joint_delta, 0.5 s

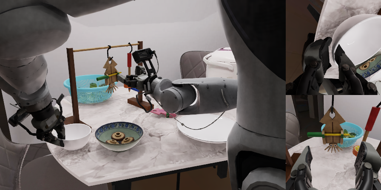R joints -79 -97 49 -76 -94 39 -14, 492 37 197, 99 6 14, 5 -100 7, 82. L joints 29 -34 -12 -71 -23 18 -51, 442 335 46, 12 -32 -94, 32 -88 34, 5. Camera -193 560 407, 71 -63 -32, -66 -75 0

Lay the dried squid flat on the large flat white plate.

R556447541661549496373501 L478551488412493552483495
